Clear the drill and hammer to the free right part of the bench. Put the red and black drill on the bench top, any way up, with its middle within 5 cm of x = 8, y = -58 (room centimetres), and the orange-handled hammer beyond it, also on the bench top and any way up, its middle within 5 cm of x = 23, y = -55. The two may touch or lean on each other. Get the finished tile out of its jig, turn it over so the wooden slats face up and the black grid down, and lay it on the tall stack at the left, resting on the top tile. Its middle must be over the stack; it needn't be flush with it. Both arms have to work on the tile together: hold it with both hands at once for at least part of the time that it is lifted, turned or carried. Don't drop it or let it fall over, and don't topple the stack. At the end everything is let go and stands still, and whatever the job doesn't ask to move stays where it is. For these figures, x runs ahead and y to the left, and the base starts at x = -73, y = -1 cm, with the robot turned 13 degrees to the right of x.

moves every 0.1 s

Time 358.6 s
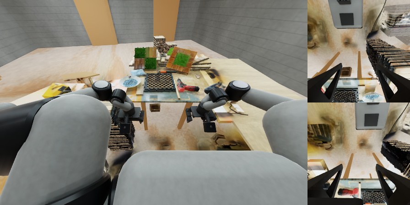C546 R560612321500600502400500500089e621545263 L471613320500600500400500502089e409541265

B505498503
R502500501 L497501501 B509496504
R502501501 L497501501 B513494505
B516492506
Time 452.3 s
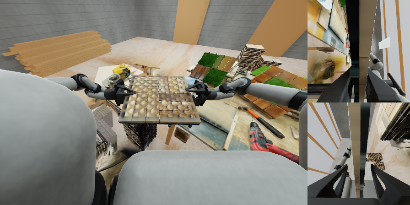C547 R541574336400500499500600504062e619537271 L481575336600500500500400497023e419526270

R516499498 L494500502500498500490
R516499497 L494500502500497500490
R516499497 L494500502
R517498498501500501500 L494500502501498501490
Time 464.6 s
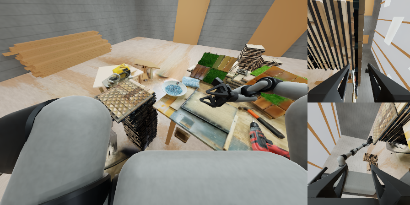C547 R561572331400499499499598521062e622529261 L417619344566495575497400497048e414552263

hold
hold
hold
hold
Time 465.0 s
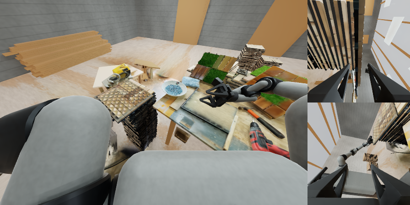C547 R561572331400499499499598521062e622529261 L417619344566495575497400497048e414552263

done
